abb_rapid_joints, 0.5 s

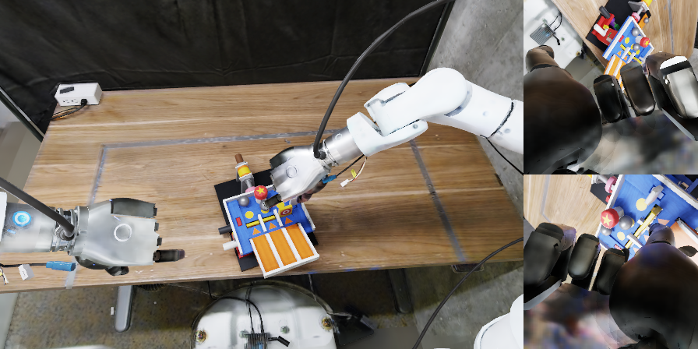R joints 25 -68 -78 -123 -37 53 13, 380 -53 248, 23 3 -97, 4 -100 -2, 42, tips -21 -139 240, -20 -192 241, 3 -143 142, 23 -147 143, 40 -148 124. L joints 82 72 -49 -135 -15 -69 -61, 243 206 344, 29 7 -96, 25 -97 1, 71, tips -52 127 234, -53 211 234, -19 151 138, 1 153 133, 18 163 120. Camera 34 36 875, 55 -5 -83, -10 -100 0
T_ROB_R: MoveAbsJ [25.4,-68.4,-78.4,-123.2,-36.7,53.1,13.0], vmax, fine, tool0;
T_ROB_R: g_MoveTo 42.3;
T_ROB_R: Set_thumb [-21.3,-139.5,240.3];
T_ROB_R: Set_index [-19.7,-191.7,241.4];
T_ROB_R: Set_middle [2.9,-143.3,141.8];
T_ROB_R: Set_ring [22.9,-146.8,142.8];
T_ROB_R: Set_little [39.9,-148.3,124.4];
T_ROB_L: MoveAbsJ [82.0,71.5,-49.0,-135.2,-14.9,-69.0,-60.9], vmax, fine, tool0;
T_ROB_L: g_MoveTo 71.4;
T_ROB_L: Set_thumb [-52.4,127.4,234.5];
T_ROB_L: Set_index [-52.9,210.7,233.8];
T_ROB_L: Set_middle [-19.4,150.6,138.2];
T_ROB_L: Set_ring [1.2,152.5,133.1];
T_ROB_L: Set_little [17.9,163.5,120.4];

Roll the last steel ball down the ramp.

T_ROB_R: MoveAbsJ [25.0,-63.0,-79.5,-110.6,-34.8,51.7,14.5], vmax, fine, tool0;
T_ROB_R: g_MoveTo 44.9;
T_ROB_R: Set_thumb [-20.9,-140.3,240.2];
T_ROB_R: Set_index [-19.7,-191.6,241.4];
T_ROB_R: Set_middle [2.8,-143.4,141.7];
T_ROB_R: Set_ring [22.9,-146.8,142.9];
T_ROB_L: g_MoveTo 73.2;
T_ROB_L: Set_thumb [-52.4,127.5,234.5];
T_ROB_L: Set_index [-52.7,210.2,233.8];
T_ROB_L: Set_middle [-19.3,150.6,138.4];
